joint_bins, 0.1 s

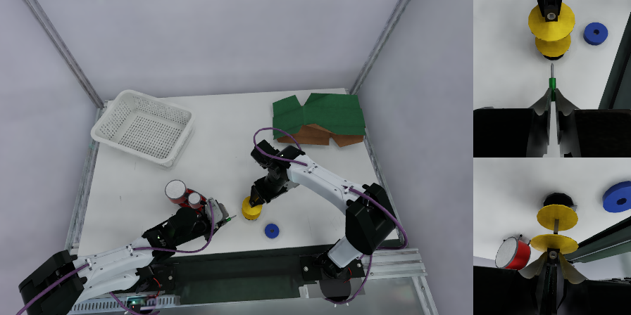R joints 37 94 71 -63 -12 100, 207 -68 103, -9 20 -97, -89 -45 -1, 17. L joints -56 61 15 22 7 4, 158 37 80, 39 -82 -41, -91 -42 0, 9. Camera -85 13 959, 48 -3 -88, -6 -100 0

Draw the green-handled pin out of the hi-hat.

119 123 125 126 127 127 1 128 128 128 128 128 128 0
